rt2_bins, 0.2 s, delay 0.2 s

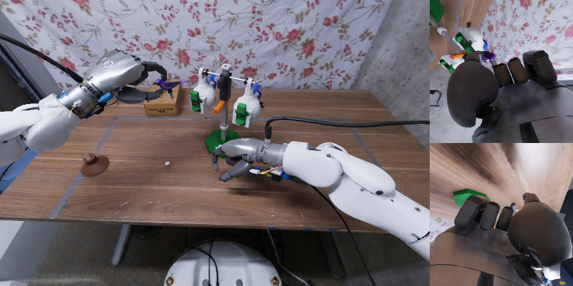R 430 20 72, -10 43 -90, -95 -30 -3, 27, tips -40 -142 235, -39 -177 235, -13 -138 139, 5 -143 129, 24 -148 124. L 581 175 275, 61 -48 -63, 61 -22 76, 17, tips -54 154 222, -53 181 224, -25 148 130, -6 152 122, 13 163 111. Camera 111 24 538, 69 1 -73, 0 -100 -1

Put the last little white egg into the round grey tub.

0 147 163 120 130 131 127 174 128 128 128 128 128 128 128 128 128 128 128 128 128 128 128 133 93 149 142 106 116 255 128 128 128 128 128 128 128 128 128 128 128 128 128 128 128
